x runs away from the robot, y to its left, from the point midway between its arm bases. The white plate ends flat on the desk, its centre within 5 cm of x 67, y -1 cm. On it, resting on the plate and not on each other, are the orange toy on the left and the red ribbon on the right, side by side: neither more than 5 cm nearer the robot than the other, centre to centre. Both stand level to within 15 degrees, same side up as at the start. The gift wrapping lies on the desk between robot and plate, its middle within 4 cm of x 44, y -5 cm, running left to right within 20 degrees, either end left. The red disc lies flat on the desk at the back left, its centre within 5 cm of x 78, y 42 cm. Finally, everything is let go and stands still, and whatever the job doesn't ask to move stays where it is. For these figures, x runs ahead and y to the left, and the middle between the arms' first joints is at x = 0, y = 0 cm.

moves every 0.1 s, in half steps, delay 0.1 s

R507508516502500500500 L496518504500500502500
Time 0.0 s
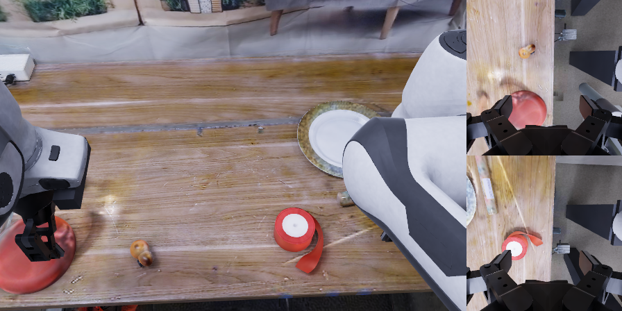C555 R555651326501600498505498400085e562563210 L432649320502600501505501400085e436564201

R514516533504500502500 L490538507498500504500
R530534570 L479578519
R541542592 L473604527
R546550613498498498500 L468622530
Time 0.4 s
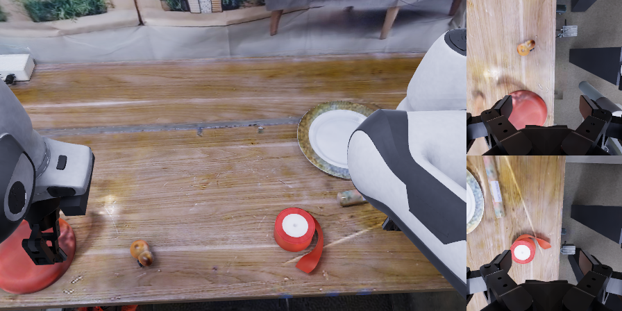C555 R559655335499600500505500400085e562561219 L429659322501600500505500400085e436562208

R546550615 L468624530
R546548615500496500500 L470608529
R548548613 L475594525
R546548613 L481560517
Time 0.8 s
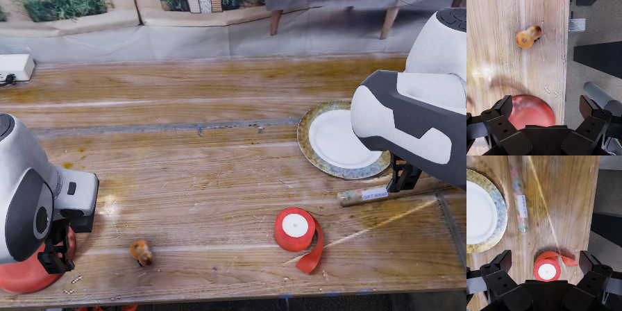C555 R569666359500600500507500400085e562557249 L423684327501600500505499400085e434557228

R544550614 L487542511
R544550614500498500500 L494516506
R546550615 L496504504
R546550615500498500500
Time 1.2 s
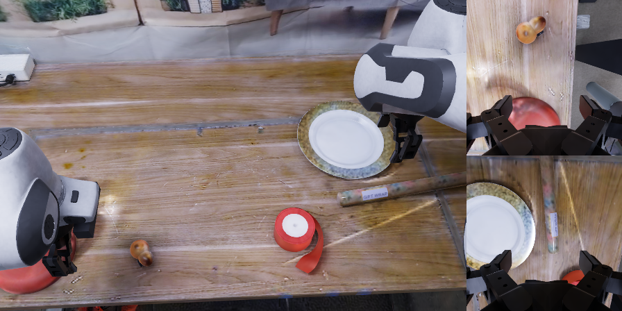C555 R579677382500600500508500400085e562563275 L421691329501600500505500400085e433556238

R544550614
R542558608498496502500
R543564604
R535564590
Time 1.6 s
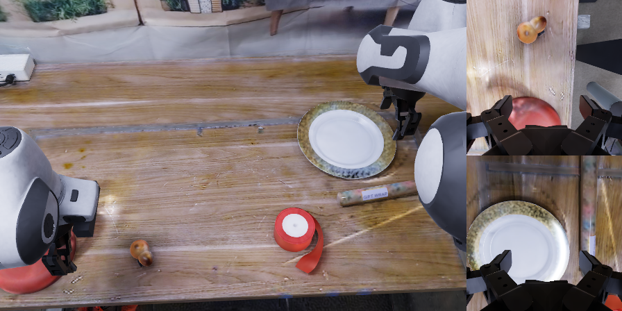C555 R588689405500600500510500400085e565577297 L421691329501600500505500400085e433556238

R526560575
R514540547
R510528531
R505510512
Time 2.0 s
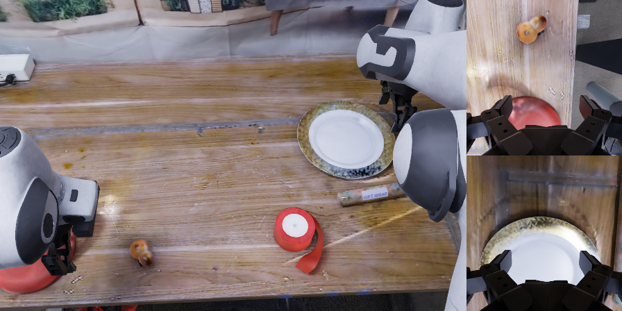C555 R594701418500600499510499400085e568591310 L421691329501600500504500400085e433556238

R500502506
hold
hold
hold
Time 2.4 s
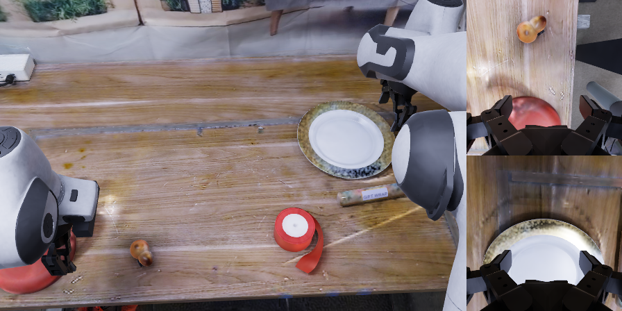C555 R594701419500600499510499401085e569593312 L421691329501600500504500400085e433556238

hold
R514512503
R526526505
R550552511500498500500
R563566515
R555566515
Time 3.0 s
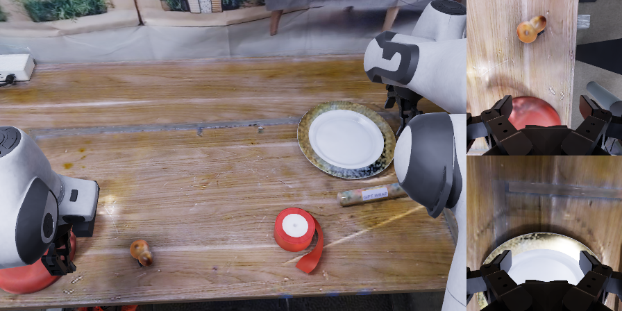C555 R601708420500600499511499401085e571598314 L421691329501600500504500400085e433556238

R539558512
R510546509
R494544506
R478526501
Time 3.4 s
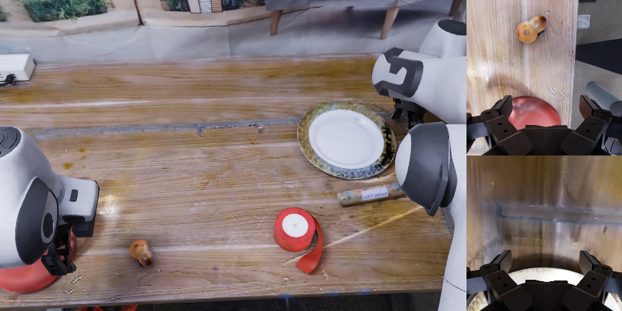C555 R608720421500600499511499401085e575607318 L421691329501600500504500400085e433556238

R470508498
R462496496
R462496494
R448502491
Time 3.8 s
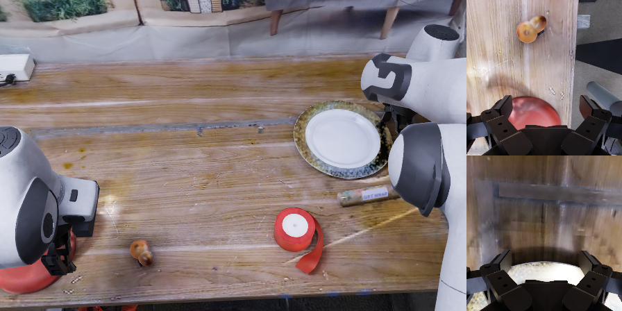C555 R601722421499600499511499401085e572606318 L421691329501600500504500400085e433556238

R432502491
R414500490
R413500487
R415500488
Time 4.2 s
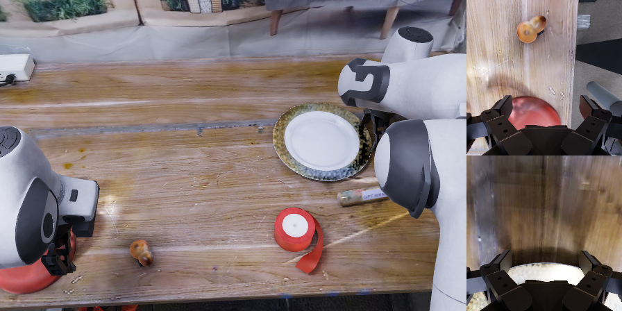C555 R586722419499600499511499401085e566602317 L421691329501600500504500400085e433556238

R417500488
R415500488
R413502487
R415500488
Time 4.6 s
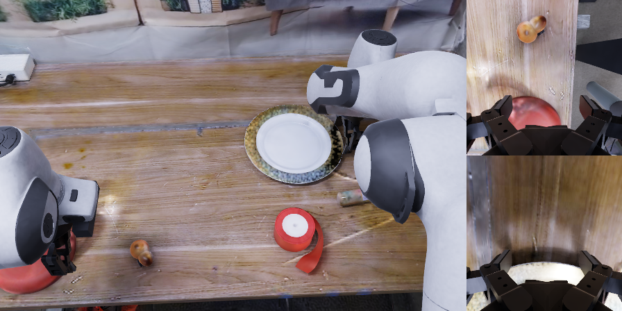C555 R567722417499600499511499401085e559599316 L421691329501600500504500400085e433556238

R415500488
R417500488
R415500488
R414500490
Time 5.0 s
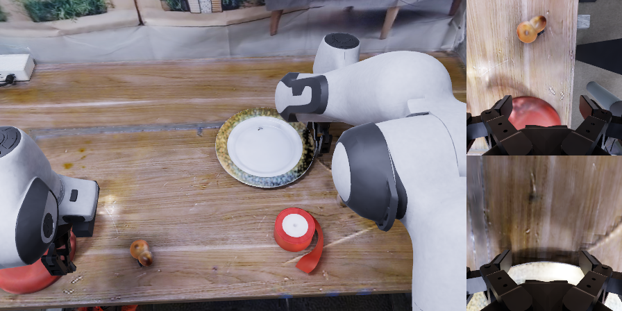C555 R548722415499600499511499401085e551597314 L421691329501600500504500400085e433556238

R414500490
R418500490
R422500490
R444500495
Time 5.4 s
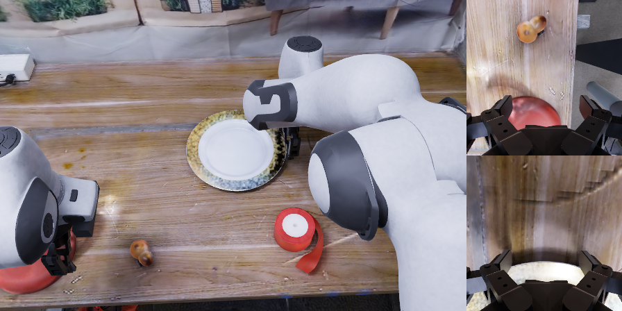C555 R530722412499600499511499401085e545597313 L421691329501600500504500400085e433556238

R462502498
R488504499
hold
hold
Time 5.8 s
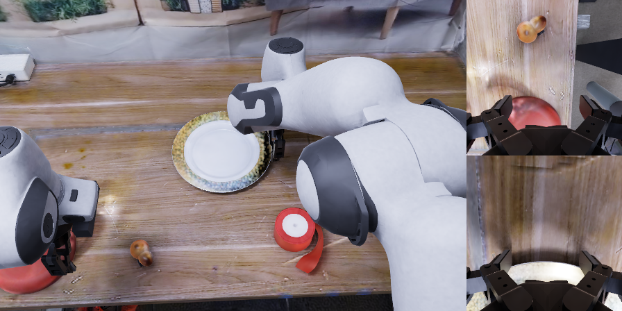C555 R523722411500600499511499401085e541597313 L421691329501600500504500400085e433556238

hold
hold
hold
R508488502 L492504498500488500500
R516476503 L482506493500476500500
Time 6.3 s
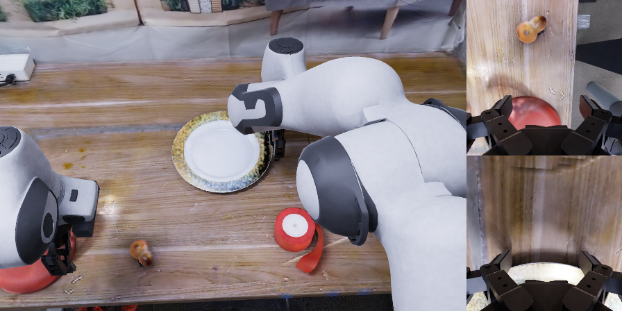C555 R523722412500600499511499401085e542597312 L421691329501600500506500400085e433556238

R514444501 L463512486500454500500
R504420496 L451516483500436502500
R505402490 L441520479500428502500
R513400487 L441522481500424502500
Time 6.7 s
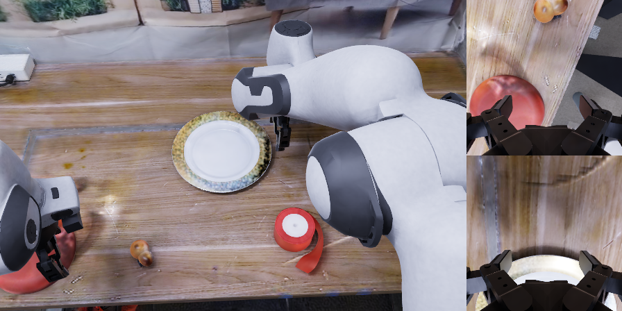C555 R525709412500600500511500401085e544591309 L412693325501600500544499410085e433556238

R546426470 L439522479502422500500
R564448455 L441522479502424500500
R587474440 L441522479500424500500
R593482437 L443520481500424500500
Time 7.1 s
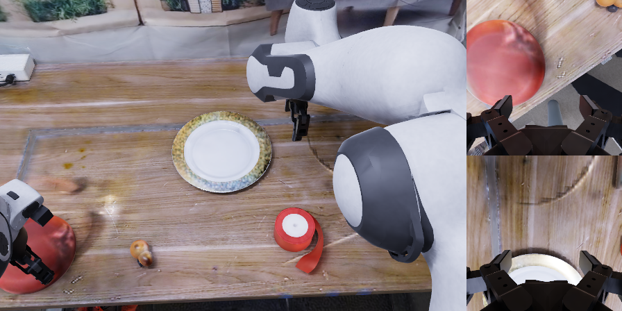C555 R535695406500600499511499401085e548580300 L399697320500600500587500451085e431556241

R581488442 L449518487500434500500
R569490451 L455516488500442500500
R542492470 L470512492500460500500
R529496477 L478508497500476500500
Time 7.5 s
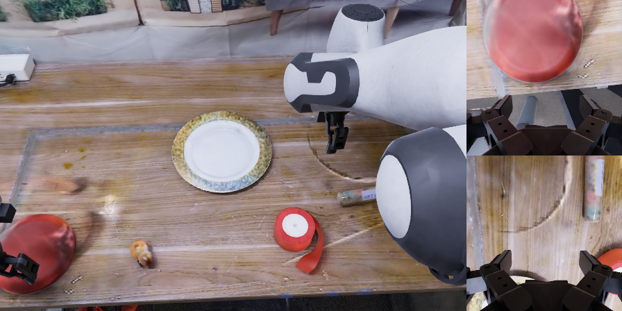C555 R551692395500600499511499401085e554572292 L389700317500600500600500497085e429557244

R512498491 L492504500500488500500
R502500496 L498504502
L500504502
L502502502
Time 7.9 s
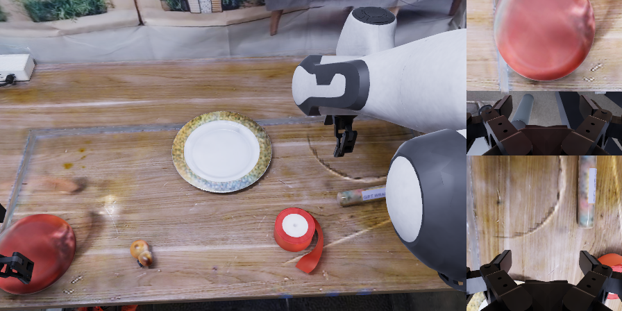C555 R554691394500600499511499401085e555570290 L387701316500600500600500505085e428557245

L500502504
L500502504
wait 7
L500520496
L498538492
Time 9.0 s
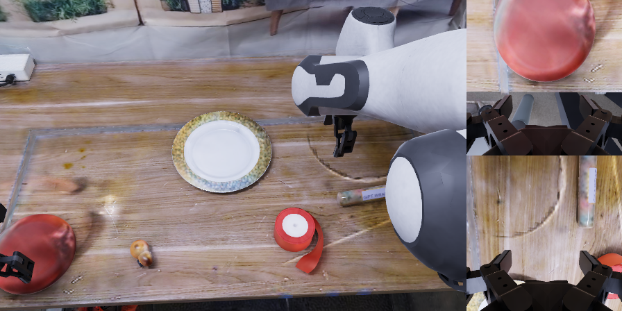C555 R554691393500600499511499401085e555570290 L387702316500600500600500505085e427557247

L497566486500502500500
L493578484
L495574490
L496562496
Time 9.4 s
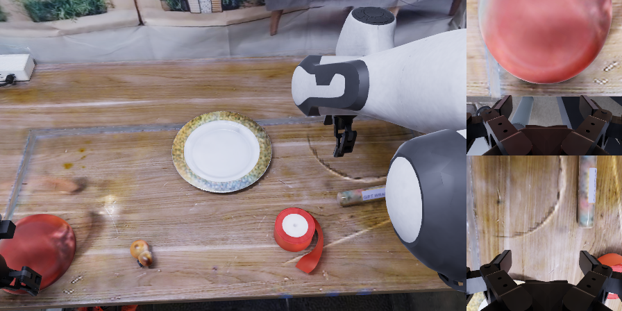C555 R554691393500600499511499401085e555570290 L386715313500600499600500504085e422560258

L497538512
L497526520
L496512532
L498504536
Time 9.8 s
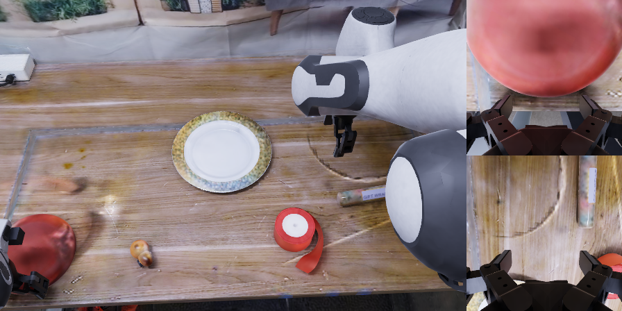C555 R554691393500600499511499401085e555570290 L386723316500600500600500504085e417565269

L498498542
L500498544
L497500564
L496502582
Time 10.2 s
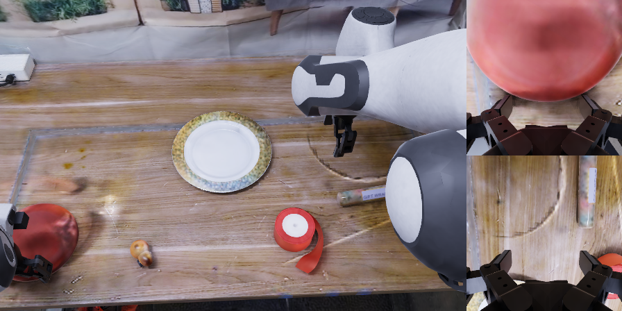C555 R554691393500600499511499401085e555570290 L386723325500600500600500504085e417567273

L495502596
L493500594
L493500592
L493500592
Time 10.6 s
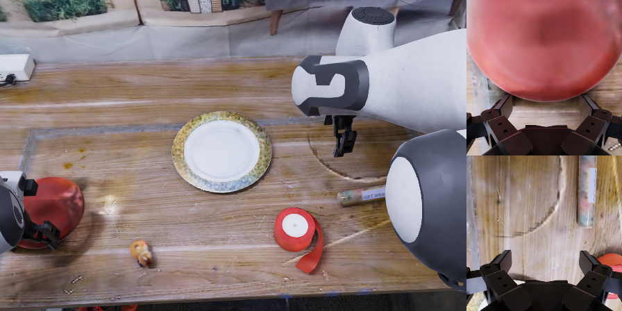C555 R554691393500600499511499401085e555570290 L385723345500600500600500504085e417572282

L493500592
L491500592
L489498592
L491500592
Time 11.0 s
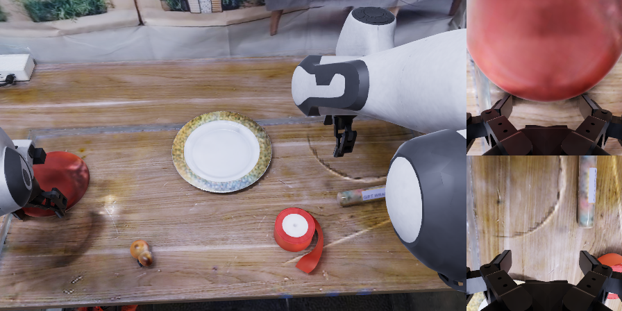C555 R554691393500600499511499401085e555570290 L385723364501600500600499504085e417578290

L491500592
L491500592
L491498594
L491498594
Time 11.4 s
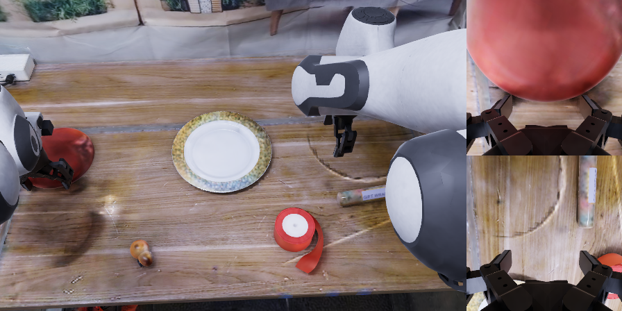C555 R554691393500600499511499401085e555570290 L384724384501600501600499504085e416588299

L491498590
L490500586
L491500564
L492498546
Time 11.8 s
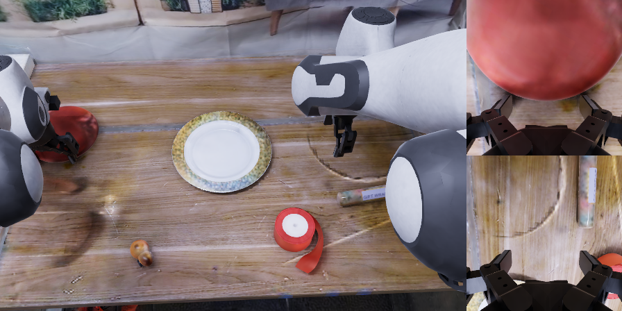C555 R554691393500600499511499401085e555570290 L384724402501600500600499504085e416598306

L493496518
L494496506
L494498496
L496498498
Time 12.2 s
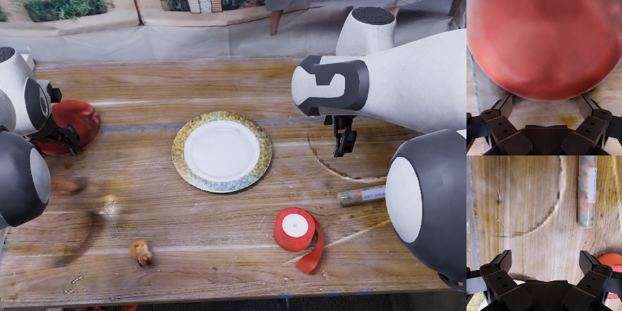C555 R554691393500600499511499401085e555570290 L383724406501600500600499504085e416603308

L496496498
L496496498
L496496498
L494496498
L494496498
L496496498
L496496498
L496496498
L496496498
L496496498
L496496498
L498498498
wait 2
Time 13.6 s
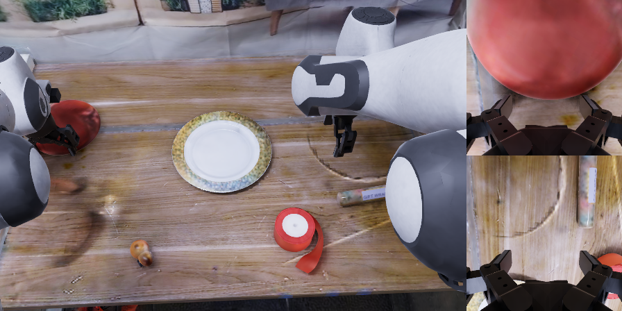C555 R554691393500600499511499401085e555570290 L383724406500600500600500504085e416602308

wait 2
L500488492
L501476484
L501440488
L500418496
L515412487500500500485
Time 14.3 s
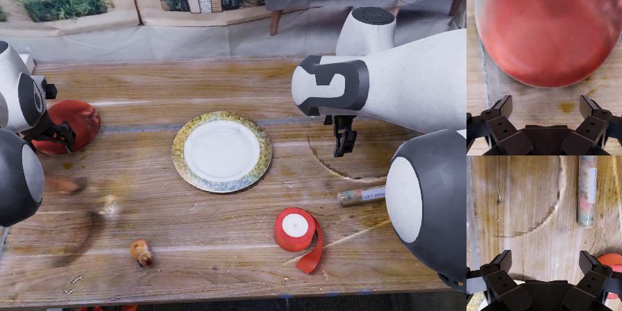C555 R554691393500600499511499401085e555570290 L383715404500600500600500504085e417596305

L526426471500498500485
L553462443500490500489
L568484425500484502500
L583502412502482502500
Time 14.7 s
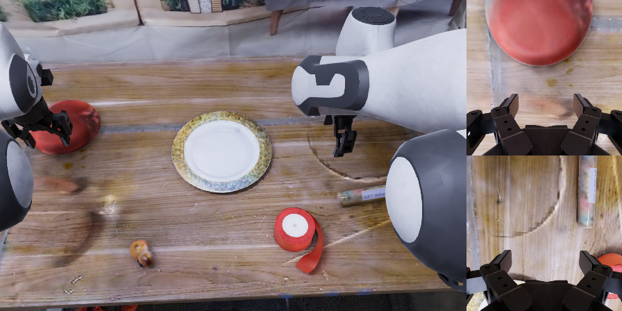C555 R554691393500600499511499401085e555570290 L390702396501600499600499509070e421584296

L585502412502480502500
L583500410502478500500
L583500410502480500500
L583500410502480500500
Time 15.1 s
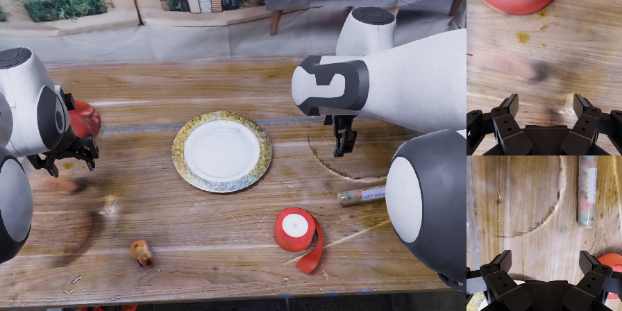C555 R554691393500600499511499401085e555570290 L409702378500600499597500524070e429572284

L583502410500480502500
L583500412500480502500
L583500414502480502500
L581500414502480500500
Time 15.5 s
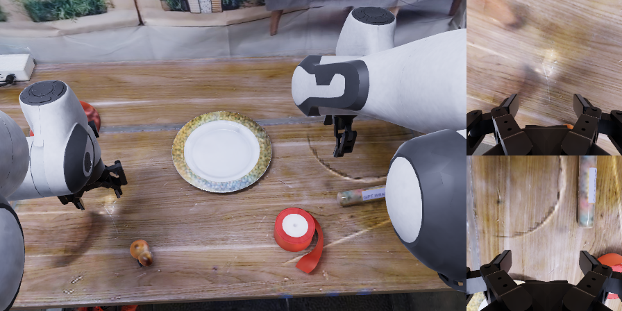C555 R554691393500600499511499401085e555570290 L427703359500600499592500539070e434564271

L581502414502480500500
L572500426502482500500
L561500437502486500500
L540500460502490500500
